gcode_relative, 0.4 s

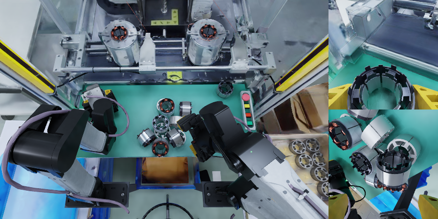R 173 -70 345, 29 47 -83, -73 -46 -51, 73. L 353 259 246, 83 39 -39, 43 -90 0, 60. Camera 45 -3 944, 34 1 -94, -1 -100 -1

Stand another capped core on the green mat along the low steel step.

T1 G91 G1 X0.1 Y0.4 Z-0.3 A0.0 B0.0 C0.0 S73.9
T2 G91 G1 X0.2 Y-0.2 Z-0.3 A0.2 B0.3 C-0.1 S19.5
